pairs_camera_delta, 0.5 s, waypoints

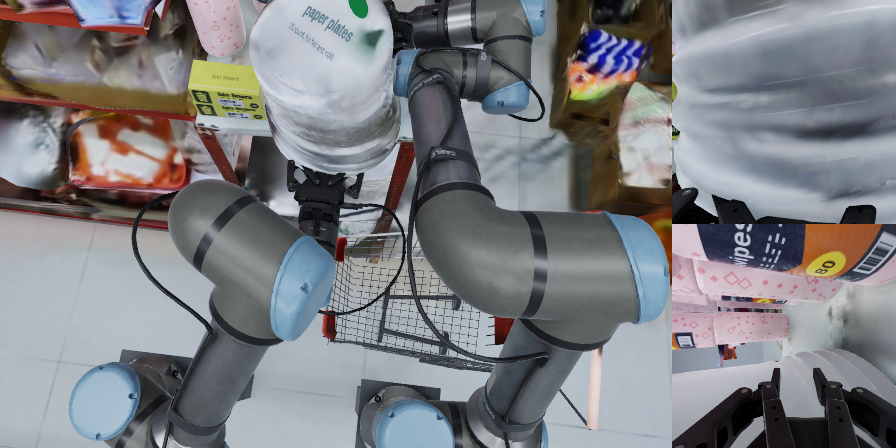R 40 -348 919, -89 -4 45, 42 28 86, 41. L -13 -158 993, 12 -93 34, 99 11 -4, 88. Camera 893, 0 -29 -96

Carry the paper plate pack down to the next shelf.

R: position x=+6 y=-15 z=-32 rotation rx=+2.3 ry=+2.7 rz=-1.5 grip=+16 | L: position x=-2 y=-2 z=-2 rotation rx=-0.1 ry=+0.3 rz=+1.2
